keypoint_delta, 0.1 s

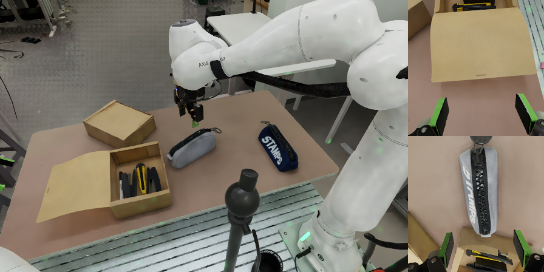R -57 560 666, 0 100 0, 60 0 -80, 78. L -568 558 416, 68 71 20, 28 0 -96, 83. Camera 741, 0 69 72, 100 0 0

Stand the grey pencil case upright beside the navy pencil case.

R500502501497501504503501496 L500501501500498502503499494
